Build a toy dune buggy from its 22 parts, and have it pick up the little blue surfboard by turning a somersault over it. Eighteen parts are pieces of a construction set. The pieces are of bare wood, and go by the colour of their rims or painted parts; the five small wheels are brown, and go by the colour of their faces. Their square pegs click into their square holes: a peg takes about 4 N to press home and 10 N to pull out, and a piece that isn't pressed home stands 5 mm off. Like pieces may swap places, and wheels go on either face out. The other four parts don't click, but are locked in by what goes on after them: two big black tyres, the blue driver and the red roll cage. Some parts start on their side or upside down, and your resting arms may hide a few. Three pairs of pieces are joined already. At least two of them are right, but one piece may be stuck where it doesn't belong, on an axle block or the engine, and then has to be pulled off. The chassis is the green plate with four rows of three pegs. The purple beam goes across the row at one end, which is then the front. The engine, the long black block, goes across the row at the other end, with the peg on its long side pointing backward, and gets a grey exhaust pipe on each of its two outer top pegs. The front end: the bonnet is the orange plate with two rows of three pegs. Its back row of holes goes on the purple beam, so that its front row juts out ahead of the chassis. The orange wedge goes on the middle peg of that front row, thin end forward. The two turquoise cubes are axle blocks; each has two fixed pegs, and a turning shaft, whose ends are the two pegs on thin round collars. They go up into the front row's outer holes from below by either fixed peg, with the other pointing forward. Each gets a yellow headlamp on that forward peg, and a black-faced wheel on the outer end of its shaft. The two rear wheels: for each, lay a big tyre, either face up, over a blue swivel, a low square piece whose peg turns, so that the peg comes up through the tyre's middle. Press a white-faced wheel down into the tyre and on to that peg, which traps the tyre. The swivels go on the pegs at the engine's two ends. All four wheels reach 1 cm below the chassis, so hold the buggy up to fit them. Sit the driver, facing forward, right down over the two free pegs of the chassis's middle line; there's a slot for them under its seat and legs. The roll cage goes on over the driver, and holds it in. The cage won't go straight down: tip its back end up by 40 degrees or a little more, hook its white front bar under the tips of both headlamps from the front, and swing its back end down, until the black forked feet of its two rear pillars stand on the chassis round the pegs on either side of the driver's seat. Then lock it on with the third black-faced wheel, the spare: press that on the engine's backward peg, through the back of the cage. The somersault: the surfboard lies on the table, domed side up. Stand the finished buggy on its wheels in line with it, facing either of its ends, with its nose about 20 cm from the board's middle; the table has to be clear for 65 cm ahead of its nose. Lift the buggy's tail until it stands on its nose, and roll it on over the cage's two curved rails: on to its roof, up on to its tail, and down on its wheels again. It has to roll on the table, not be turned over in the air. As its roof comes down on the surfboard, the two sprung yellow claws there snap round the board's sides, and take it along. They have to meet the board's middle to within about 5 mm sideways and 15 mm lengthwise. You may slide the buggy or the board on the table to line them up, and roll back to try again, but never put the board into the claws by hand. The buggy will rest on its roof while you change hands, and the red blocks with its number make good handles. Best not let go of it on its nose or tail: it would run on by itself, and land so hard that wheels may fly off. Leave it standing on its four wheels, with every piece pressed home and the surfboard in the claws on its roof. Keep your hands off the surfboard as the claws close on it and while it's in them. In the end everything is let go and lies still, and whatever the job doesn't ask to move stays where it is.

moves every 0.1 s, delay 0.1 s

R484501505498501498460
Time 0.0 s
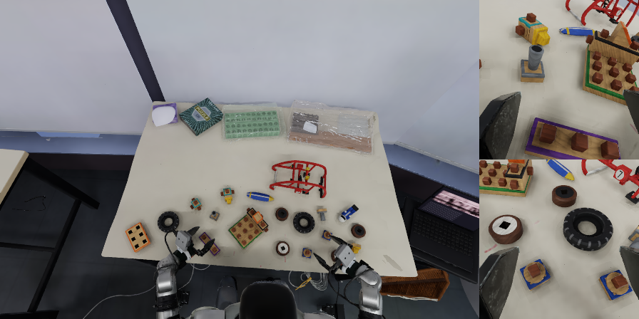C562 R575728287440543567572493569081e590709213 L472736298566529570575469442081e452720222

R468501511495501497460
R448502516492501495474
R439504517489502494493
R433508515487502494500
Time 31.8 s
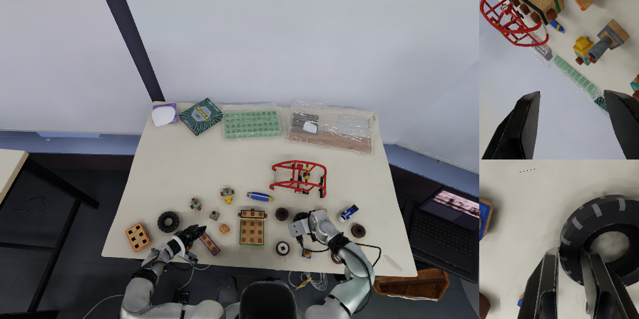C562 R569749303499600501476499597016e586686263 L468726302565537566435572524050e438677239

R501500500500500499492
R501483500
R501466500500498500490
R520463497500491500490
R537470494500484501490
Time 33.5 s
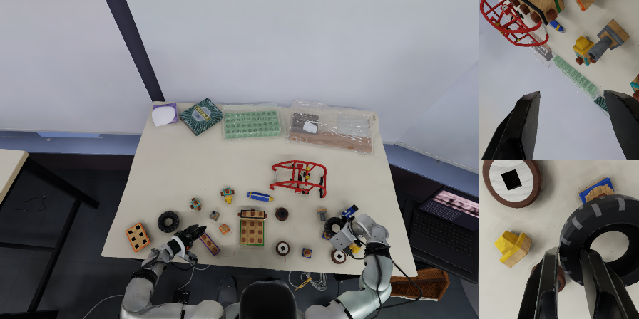C562 R599738296500600501442499582016e592680255 L468726302565537566435572524050e438677239

hold
R495504495
R489507491
R485508488
R484507490
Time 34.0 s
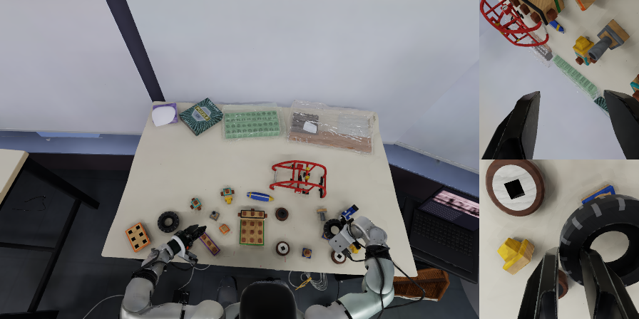C562 R597739294499600501443499582016e594680252 L468726302565537566435572524050e438677239

R488506492
R493505496
R498504498
R500505500
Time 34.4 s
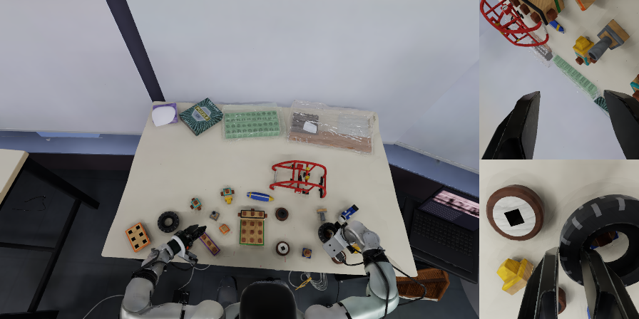C562 R594741292499600501442499582016e595679250 L468726302565537566435572524050e438677239

R500507500
R500508500
R500508500
R501505500
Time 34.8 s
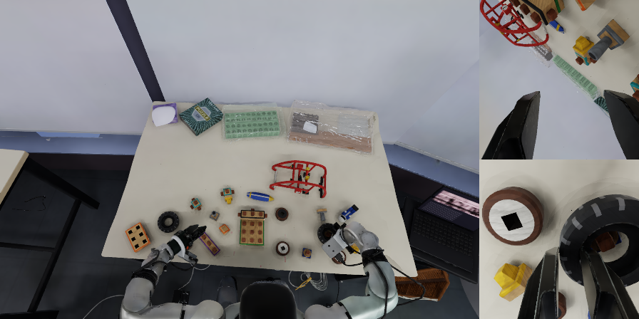C562 R593744291499600501442499582016e595680250 L468726302565537566435572524050e438677239

R500505501
R500506501
R500505500
R501503500
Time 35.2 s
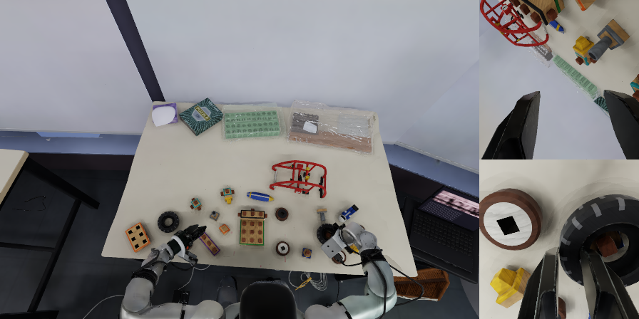C562 R593745292499600501442499582016e594681251 L468726302565537566435572524050e438677239

hold
hold
hold
hold
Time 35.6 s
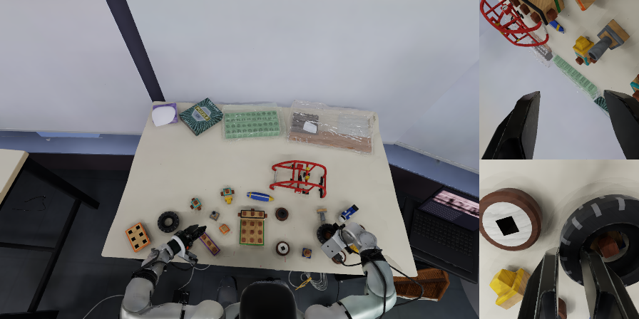C562 R594746292499600501443499582016e594681251 L468726302565537566435572524050e438677239

hold
R501501501499500501490
R501503501
R500504500
R500505499
R500506500
